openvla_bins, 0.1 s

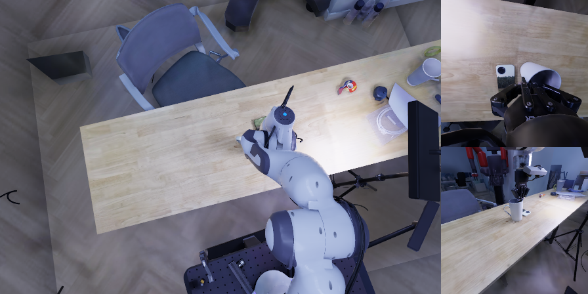R 178 -27 1254, -8 22 97, -94 29 -15, 8. Camera 1331, 0 -19 -98

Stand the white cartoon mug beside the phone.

128 128 128 128 128 128 127
